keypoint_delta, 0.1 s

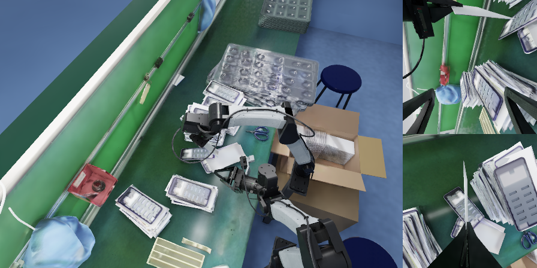R -11 873 582, -25 89 39, 64 -15 76, 0. L 75 899 418, -90 20 38, 28 95 15, 98. Camera 1075, 0 83 56, 100 0 0

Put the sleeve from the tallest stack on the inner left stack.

R500503511507509476504515467 L513513518478477493514467509
